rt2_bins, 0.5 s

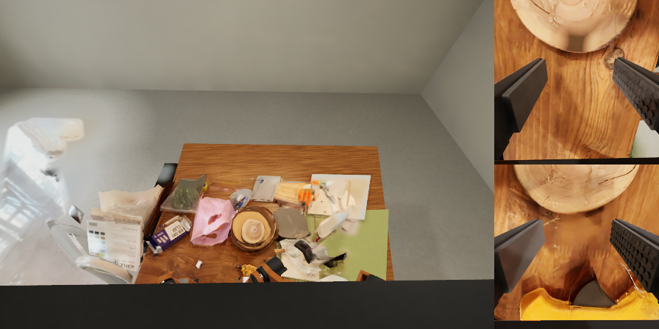R 225 31 36, 1 20 -98, 100 0 1, 58. L 221 179 34, 0 -19 -98, -100 0 0, 60. Base. Camera 57 1 1116, 62 -1 -78, -1 -100 0

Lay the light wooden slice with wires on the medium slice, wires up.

0 128 128 123 128 128 128 45 128 128 122 128 128 128 44 128 128 128
